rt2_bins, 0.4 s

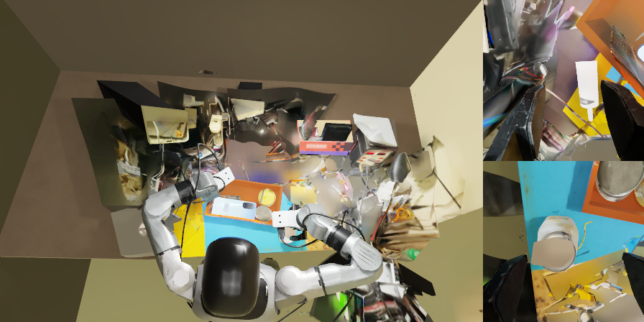R 198 -166 118, 0 22 -97, 100 7 1, 75. L 335 128 115, 45 20 -87, -73 -48 -49, 40. Camera -12 -14 1113, 40 2 -92, 5 -100 0

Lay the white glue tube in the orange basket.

0 122 125 127 132 130 120 20 125 135 112 138 142 136 133
